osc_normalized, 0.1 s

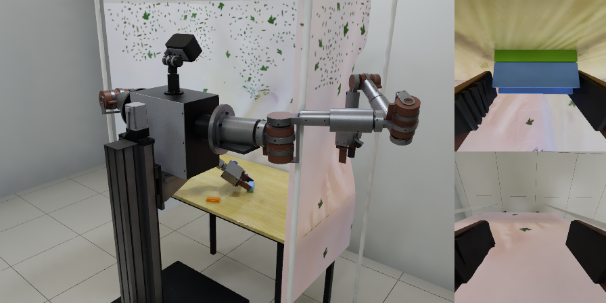R 348 -520 333, -2 -2 -100, -100 -2 2, 72. L 437 4 32, 40 -74 -54, 88 48 -1, 72. Camera -1036 -1082 874, 72 60 -34, 64 -77 0

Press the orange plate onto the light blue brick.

[0.000, 0.000, 0.000, 0.000, 0.000, 0.000, -0.98, -0.007, 0.007, 0.021, 0.000, 0.000, 0.000, -1.00]
